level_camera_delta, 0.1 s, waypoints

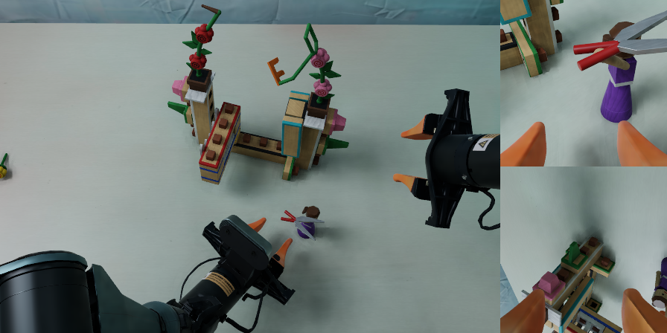R 228 494 288, -26 82 51, -13 49 -86, 53. L 51 661 234, 57 39 72, 76 6 -64, 49. Camera 706, 2 88 48, 100 -2 0

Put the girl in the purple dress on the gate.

R500500500499500500501 L512502494499501500501
